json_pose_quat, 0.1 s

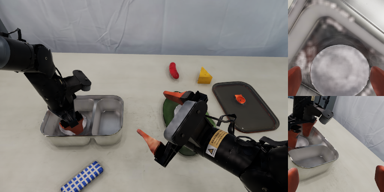R 268 -38 156, 67 71 -22, 72 -56 40, 96. L 345 197 35, 6 -12 -99, -79 -61 2, 88. Camera -7 -6 485, 71 -1 -70, 1 -100 2
{"right": {"position": [0.268, -0.038, 0.156], "rotation": [0.121, -0.637, -0.451, -0.614], "gripper": 0.096}, "left": {"position": [0.345, 0.197, 0.035], "rotation": [0.038, 0.895, -0.440, 0.053], "gripper": 0.088}}

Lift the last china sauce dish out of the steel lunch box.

{"left": {"position": [0.340, 0.196, 0.030], "rotation": [0.037, 0.894, -0.444, 0.048], "gripper": 0.089}}
